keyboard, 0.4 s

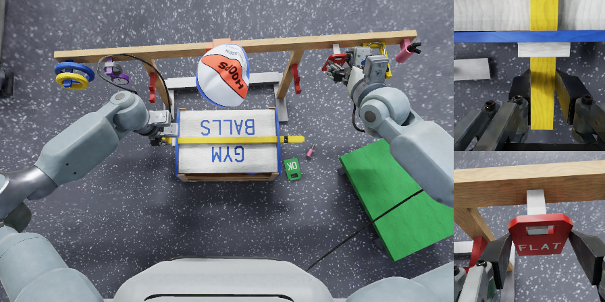R 323 817 471, -5 64 77, 100 0 7, 56. L -217 1044 292, 16 99 0, 2 0 -100, 22. Camera 1213, -1 97 24, 100 1 0

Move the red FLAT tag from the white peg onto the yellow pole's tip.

R> r1 s14 x12 L> x13
